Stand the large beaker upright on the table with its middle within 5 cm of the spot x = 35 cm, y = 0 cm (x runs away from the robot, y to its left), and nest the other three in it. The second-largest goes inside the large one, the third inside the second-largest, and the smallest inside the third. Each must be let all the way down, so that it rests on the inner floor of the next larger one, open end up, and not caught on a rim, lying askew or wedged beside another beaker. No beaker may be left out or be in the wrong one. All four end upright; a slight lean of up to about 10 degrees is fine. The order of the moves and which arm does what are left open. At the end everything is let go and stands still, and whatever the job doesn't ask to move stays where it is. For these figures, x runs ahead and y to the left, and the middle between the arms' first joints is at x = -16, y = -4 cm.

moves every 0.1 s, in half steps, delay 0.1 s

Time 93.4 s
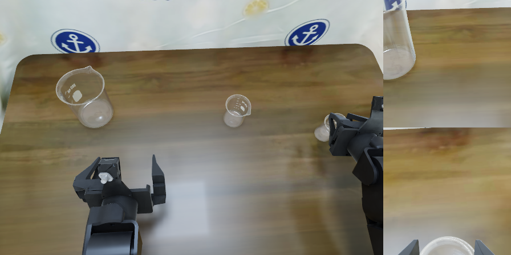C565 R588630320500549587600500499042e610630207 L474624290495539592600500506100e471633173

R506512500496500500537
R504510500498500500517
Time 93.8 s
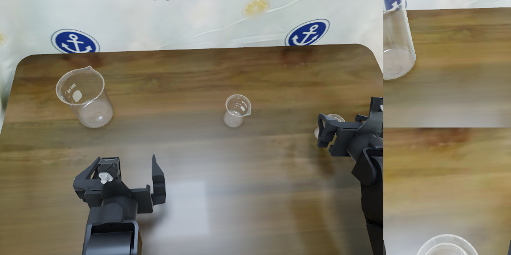C565 R588632320501550587600500499083e610630207 L474624290495539592600500506100e471633173

R504518494
R502518494
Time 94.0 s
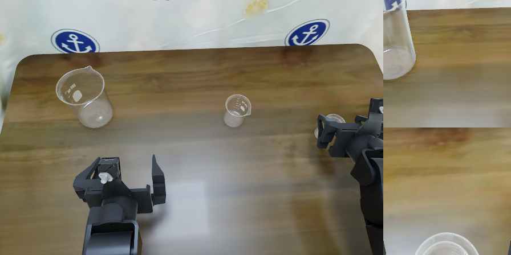C565 R588633320501549587600500499083e610630206 L474624290495539592600500506100e471633173

R502510498
R502504498
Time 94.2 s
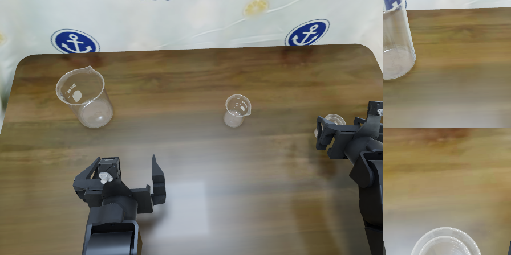C565 R588634319501550587600500499083e610630206 L474624290495539592600500506100e471633173

hold
hold
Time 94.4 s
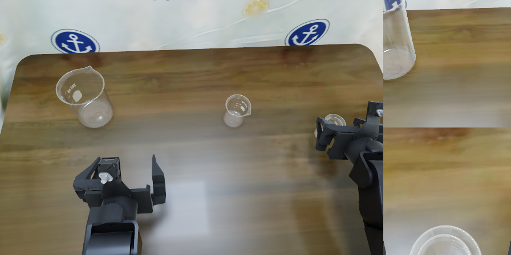C565 R588634319501550587600500499083e610630206 L474624290495539592600500506100e471633173

R502500500498500500460
R502500500498500500460
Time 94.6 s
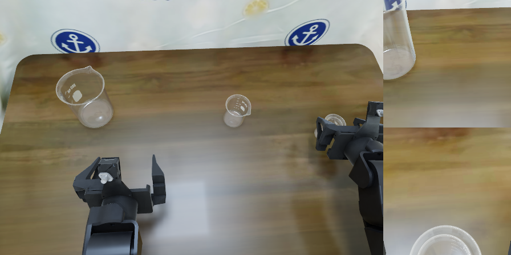C565 R588634319501550587600500499077e610630206 L474624290495539592600500506100e471633173

R502498502500500500472
R502498502500500500492
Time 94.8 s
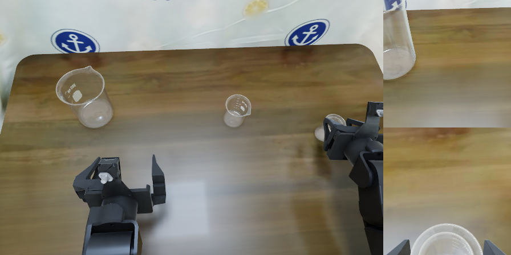C565 R588635319501550586600500499049e610630206 L474624290495539592600500506100e471633173

R502498502500500500493
R502498502500500500493
R500486500
R500472500
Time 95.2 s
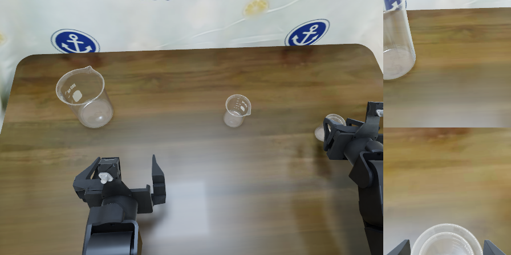C565 R588635319500551586600500499049e610630206 L474624290495539592600500506100e471633173

R488434499502496500490
R478400502504494500490
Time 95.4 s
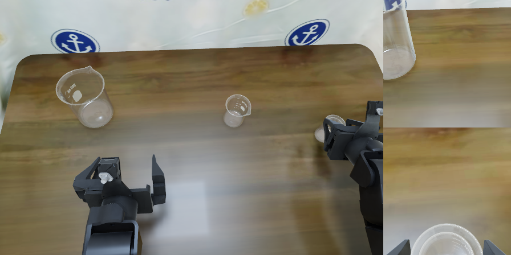C565 R588634318500554584600501500049e610630206 L474624290495539592600500506100e471633173

R449370508512484499490
R423366508514476499490
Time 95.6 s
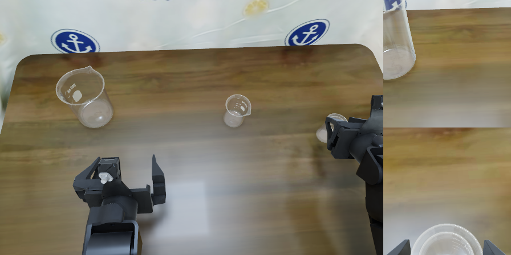C565 R585627318498555583600501502049e609629209 L474624290495539592600500506100e471633173

R404394498510472501490
R392416495508470503490
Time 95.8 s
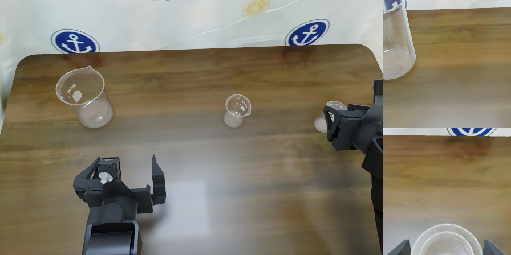C565 R578617318491554584599500511049e609628214 L474624290495539592600500506100e471633173

R380440494506470502490
R370454493506468502490
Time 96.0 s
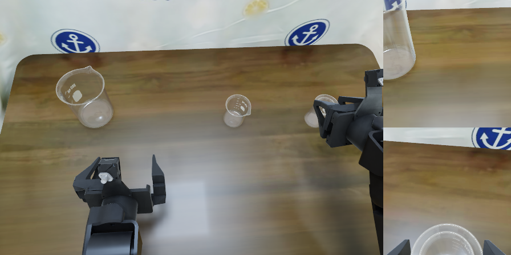C565 R569611318483553583598500520049e607627218 L474624290495539592600500506100e471633173

R374474492504472502490
R382492494502478502490
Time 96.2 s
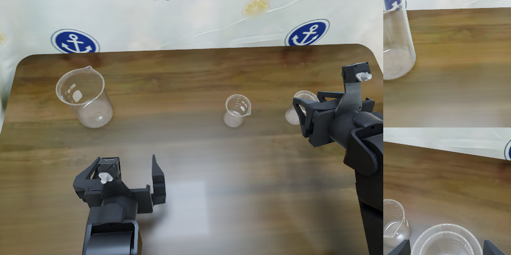C565 R557608317474552581595500530049e603626222 L474624290495539592600500506100e471633173

R402512496500484502490
R420522498500488500490
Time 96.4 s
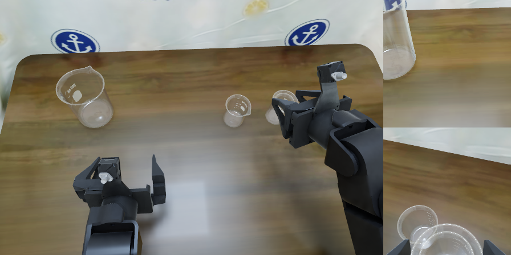C565 R546608317467551579593502537049e599626223 L474624290495539592600500506100e471633173

R452520500
R468518499
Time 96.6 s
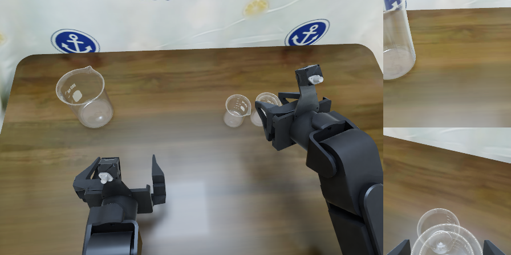C565 R540610316465551578592502540049e596626224 L474624290495539592600500506100e471633173

R482508499
R488502497
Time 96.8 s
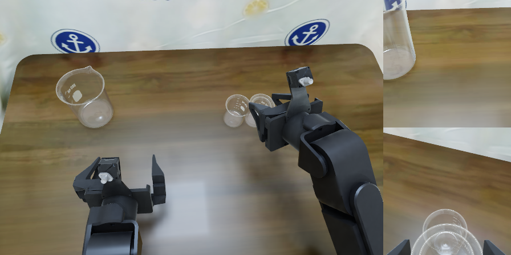C565 R538611317465551578591501541049e595626224 L474624290495539592600500506100e471633173

R490496497
R492496499
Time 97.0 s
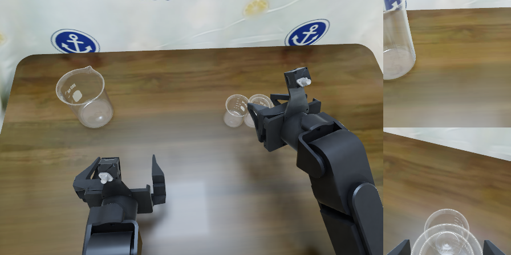C565 R538611317464551578591501541049e595626224 L474624290495539592600500506100e471633173

R492496499e502498504
R492498497
R494500498
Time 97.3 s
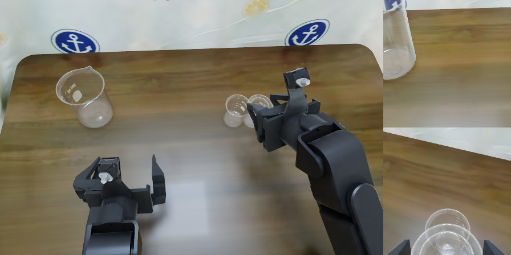C565 R537612316464551578591501541049e595626224 L474624290495539592600500506100e471633173

hold
hold
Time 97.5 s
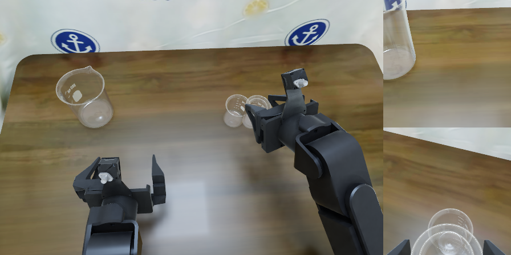C565 R537612316464551578591501541049e595626224 L474624290495539592600500506100e471633173

R495500516
R491500531
R482504555
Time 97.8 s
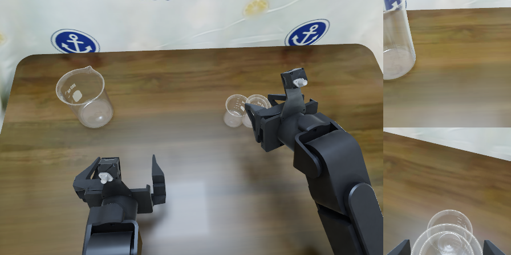C565 R536612318465551578591501541049e594626225 L474624290495539592600500506100e471633173

R476506568
R481528557
